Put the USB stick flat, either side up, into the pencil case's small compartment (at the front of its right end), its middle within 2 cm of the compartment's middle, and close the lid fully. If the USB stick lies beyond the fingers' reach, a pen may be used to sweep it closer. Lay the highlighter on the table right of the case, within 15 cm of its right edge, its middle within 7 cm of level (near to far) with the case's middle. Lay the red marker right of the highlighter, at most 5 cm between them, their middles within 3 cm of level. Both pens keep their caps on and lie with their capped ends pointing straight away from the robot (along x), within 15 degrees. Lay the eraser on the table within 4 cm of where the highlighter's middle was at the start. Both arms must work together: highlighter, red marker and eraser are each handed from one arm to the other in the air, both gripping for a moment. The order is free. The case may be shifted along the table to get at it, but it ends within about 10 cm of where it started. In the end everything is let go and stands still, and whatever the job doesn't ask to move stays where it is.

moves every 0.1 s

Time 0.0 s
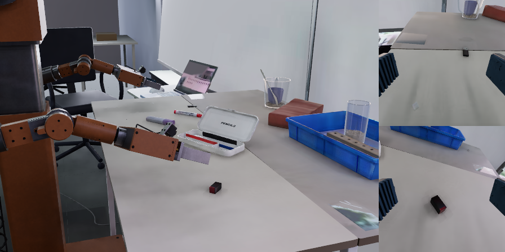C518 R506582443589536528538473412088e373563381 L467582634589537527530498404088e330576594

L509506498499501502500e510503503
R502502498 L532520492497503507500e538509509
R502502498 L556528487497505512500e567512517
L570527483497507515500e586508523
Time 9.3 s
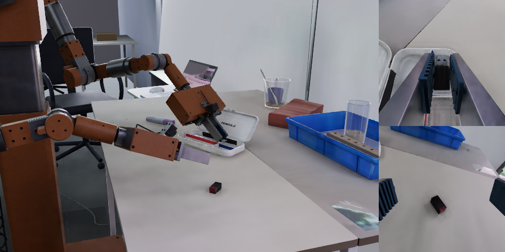C518 R507582443589536528538473412088e373563382 L524592501556564448433500426014e415559577

L502502498
L503502497
L503502497
L502501497
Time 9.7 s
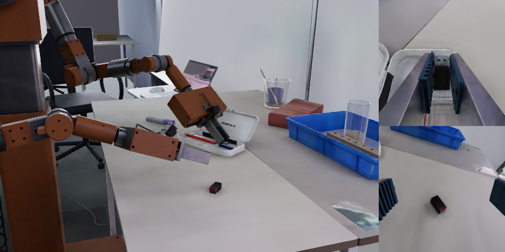C518 R507582443589536528538473412088e373563382 L525593500556565448433500426014e416558576

L502501497
L502501498
L502502498e504498504
L502503498e504498504
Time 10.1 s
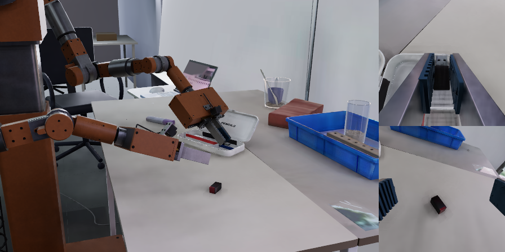C518 R507582443589536528538473412088e373563382 L526593498556564448432500426014e417558576

L501502498
L501502498
L502503498
L501503499
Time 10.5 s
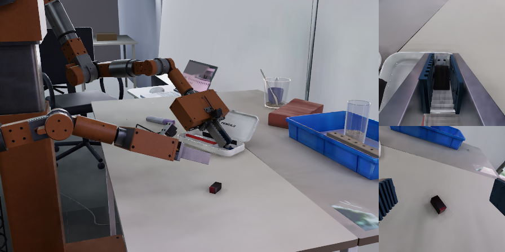C518 R507582443589536528538473412088e373563382 L527595498556565448433500426014e418557576

hold
hold
hold
hold
L500500500500500500514
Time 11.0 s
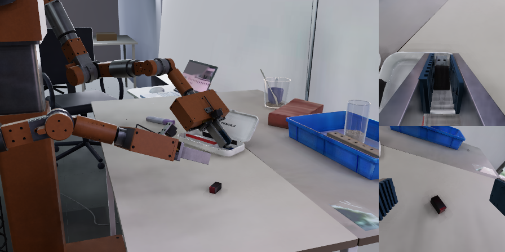C518 R507582443589536528538473412088e373563382 L527595498556565448433500426016e418557576

L500500500500500500512
L500500500500500500506
hold
hold
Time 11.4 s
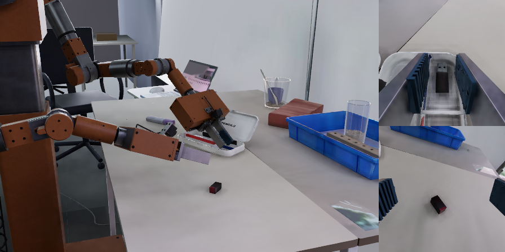C518 R507582443589536528538473412088e373563382 L527595498556565448433500426025e418557577

hold
L504489507
L507477515501500501500
L514471528502500502500
L520470539503499502500
